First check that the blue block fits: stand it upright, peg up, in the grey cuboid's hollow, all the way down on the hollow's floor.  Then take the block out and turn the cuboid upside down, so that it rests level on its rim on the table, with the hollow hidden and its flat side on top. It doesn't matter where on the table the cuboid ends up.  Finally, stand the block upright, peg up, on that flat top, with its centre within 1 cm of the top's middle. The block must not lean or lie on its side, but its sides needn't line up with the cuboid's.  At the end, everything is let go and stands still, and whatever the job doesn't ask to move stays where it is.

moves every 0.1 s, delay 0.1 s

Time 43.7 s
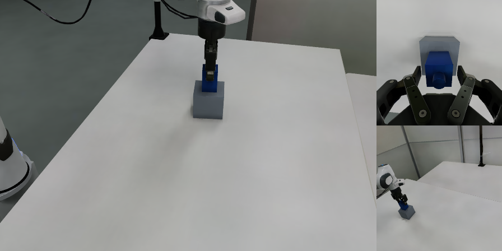C537 R515621471500600500492500400076e401528442

R499462500500500500508
R498457499
R499463499
R499470499
R500488499
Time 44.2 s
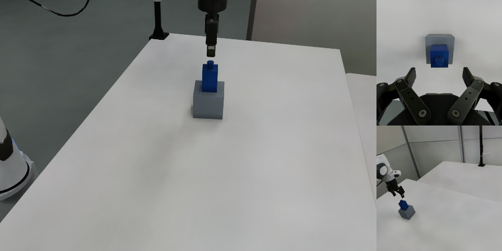C537 R515602471501600501492501400088e398526441

R500498499
R500503499
hold
hold
hold
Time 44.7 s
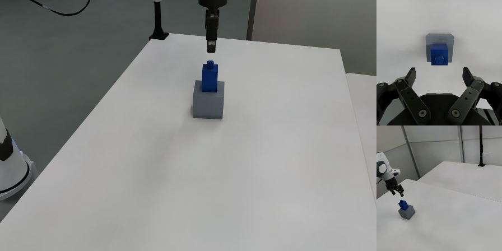C537 R515600471501600500492500400088e398527441

hold
hold
hold
hold
hold
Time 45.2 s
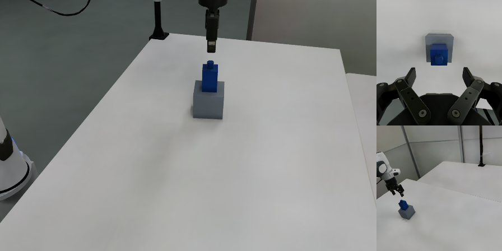C537 R515600471501600500492500400088e398526441

hold
hold
hold
hold
hold
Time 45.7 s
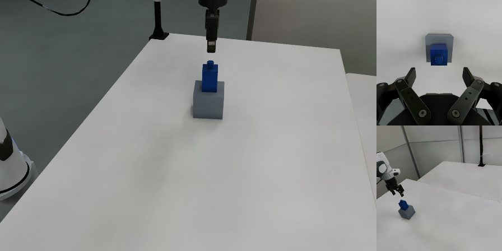C537 R515600471501600500492500400088e398526441

done
